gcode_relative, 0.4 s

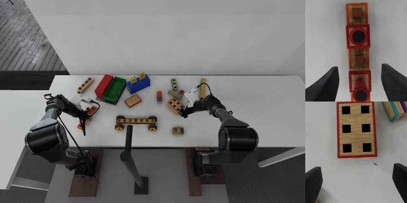R 293 -234 90, 38 31 -87, 64 -77 0, 87. L 256 356 77, 23 -11 -97, -39 -92 1, 51. Camera -175 -37 889, 54 0 -84, 0 -100 0

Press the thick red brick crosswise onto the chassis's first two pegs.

T1 G91 G1 X11.3 Y7.7 Z-23.2 A0.0 B0.1 C0.0 S87.3
T2 G91 G1 X0.0 Y0.0 Z0.0 A0.0 B0.0 C0.0 S51.2
